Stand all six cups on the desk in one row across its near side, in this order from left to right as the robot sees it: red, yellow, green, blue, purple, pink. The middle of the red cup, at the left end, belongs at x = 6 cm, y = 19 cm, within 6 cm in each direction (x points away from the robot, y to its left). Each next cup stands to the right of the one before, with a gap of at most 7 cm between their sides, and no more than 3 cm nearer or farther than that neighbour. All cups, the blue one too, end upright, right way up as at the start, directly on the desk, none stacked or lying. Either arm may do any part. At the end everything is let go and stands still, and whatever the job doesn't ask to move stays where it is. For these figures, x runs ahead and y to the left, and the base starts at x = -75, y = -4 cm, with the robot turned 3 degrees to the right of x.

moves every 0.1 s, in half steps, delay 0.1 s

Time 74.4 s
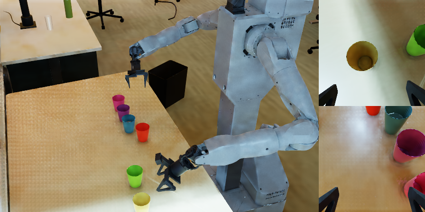C534 R469788722509571430401500487089e554735819 L497785524430571503505501600089e642736542 E500555

L462570455e444536520
R498496499 L478534483
R498496501 L488500505
R498496501 L495490503
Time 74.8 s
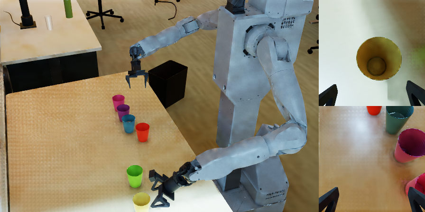C534 R469788722509571430401500487089e554735819 L492798517430572503504500600089e633742544 E500555

L496490499
R500496500 L498492499
R500496500 L498494499
L498494499
L498494499
L500496500
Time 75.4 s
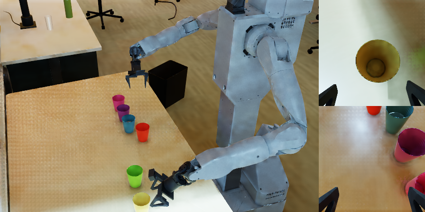C534 R469788722509571430401500487089e554735819 L491797517430571503505500600089e633742545 E500555

R500496500
hold
hold
hold
hold
hold
L500496500
L500496500
L500496500
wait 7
L492510506
L484524512
L468540517
L456554526
L466536521
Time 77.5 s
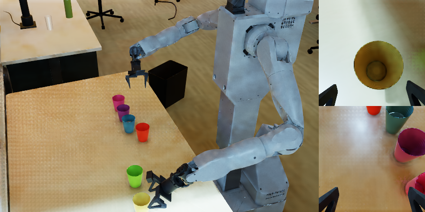C534 R469788722509571430401500487089e554735819 L488802518430571503505501600089e629745546 E500555

L460524513
L451526504
L460512494
L467502507
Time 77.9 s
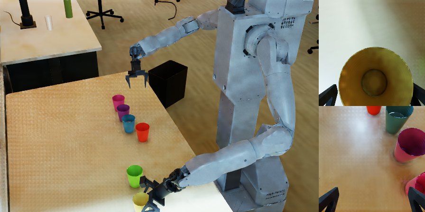C534 R469788722509571430401500487089e554735819 L481810519430571502504501600089e621749550 E500555

L475506513
L486508504498500499495
L491498501499500502495
L494496505499502502492
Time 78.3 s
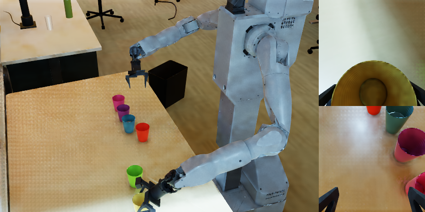C534 R469788723509571430401500487089e554735819 L477811520430571503504500600086e617751552 E500555

L498498501500500500492
L497498503500500500492
L497498503500500500492
L499498504500500500492
